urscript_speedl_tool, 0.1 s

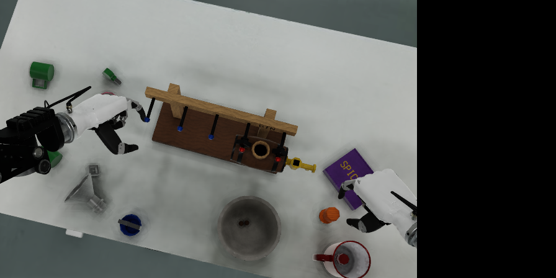R 258 916 91, -67 71 -22, -28 4 96, 39, tips -57 130 163, -65 188 181, -59 123 127, -78 124 114, -99 131 105. L -140 925 241, 65 68 -34, 22 25 94, 56, tips 5 108 197, 3 195 199, 20 129 150, 41 136 144, 62 141 138. Camera 1002, 0 97 24, 100 0 0

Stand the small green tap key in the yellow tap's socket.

speedl(in_tool([0.000, 0.000, 0.000, 0.00, 0.00, 0.00]), a=5) # right
rq_move(89) # right
set_thumb([0.000, 0.000, 0.000]) # right
set_index([0.000, 0.000, 0.000]) # right
set_middle([0.000, 0.000, 0.000]) # right
set_ring([0.000, 0.000, 0.000]) # right
set_little([0.000, 0.000, 0.000]) # right
speedl(in_tool([0.096, 0.109, -0.074, -0.19, 1.20, 0.46]), a=5) # left
rq_move(1) # left
set_thumb([0.000, 0.000, 0.000]) # left
set_index([0.000, 0.000, 0.000]) # left
set_middle([0.000, 0.000, 0.000]) # left
set_ring([0.000, 0.000, 0.000]) # left
set_little([0.000, 0.000, 0.000]) # left
